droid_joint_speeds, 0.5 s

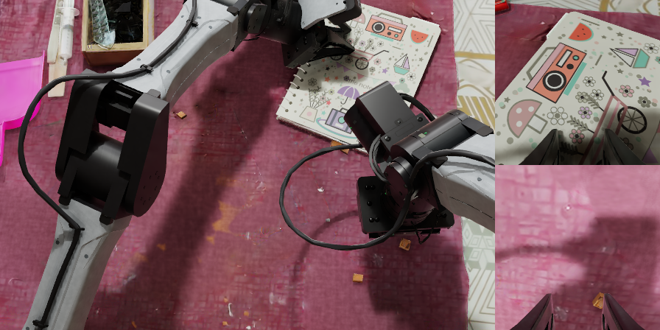R joints 33 95 59 -51 -1 28, 240 -126 38, 3 4 -100, 8 -100 -4, 34. L joints -24 153 128 -29 44 45, 515 -75 24, 10 -81 -58, -99 -11 -1, 30. Camera 1 -2 840, 36 7 -93, 2 -100 -6

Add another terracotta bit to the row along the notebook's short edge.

[0.04, -0.26, -0.27, 0.06, 0.05, 0.68, 0.65, 0.00, 0.00, 0.00, 0.00, 0.00, 0.00, 0.71]
